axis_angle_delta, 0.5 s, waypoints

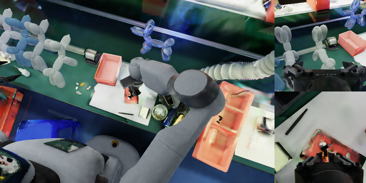R 426 -67 15, -14 11 -98, 64 77 -1, 15. L 296 463 275, 75 -29 -60, -37 -93 -2, 102. Camera 144 -198 966, 31 11 -94, 33 -95 0

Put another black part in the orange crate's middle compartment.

right position: 0.2 -0.1 0.0; rotation: 0.74 -0.49 0.46 0.2; gripper: 0.0
left gripper: 10.2
